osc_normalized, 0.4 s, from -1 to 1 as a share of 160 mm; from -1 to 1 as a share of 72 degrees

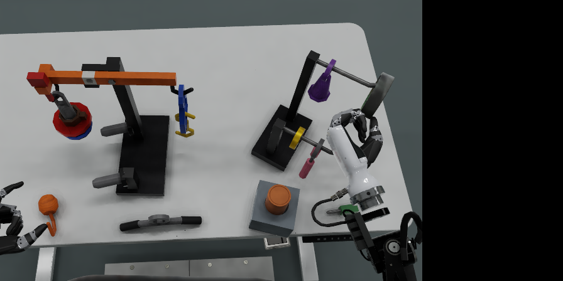R 441 -370 222, 77 -55 -32, 58 82 0, 23, tips -67 115 186, -76 163 204, -73 119 151, -92 124 140, -112 128 130. L 320 275 161, 48 -85 20, 87 49 -2, 91, tips 46 89 183, 46 210 187, 53 127 144, 74 131 135, 95 135 126. Camera 82 -48 894, 44 -3 -90, -7 -100 0

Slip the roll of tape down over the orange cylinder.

[-0.044, -0.062, -0.002, 0.000, 0.000, 0.000, 1.00, 0.000, 0.000, 0.000, 0.000, 0.000, 0.000, 0.000, 0.000, 0.000, 0.000, 0.000, 0.000, 0.000, 0.000, 0.000, 0.000, 0.000, 0.000, 0.000, 0.000, 0.000, -1.00, 0.000, 0.000, 0.000, 0.000, 0.000, 0.000, 0.000, 0.000, 0.000, 0.000, 0.000, 0.000, 0.000, 0.000, 0.000]
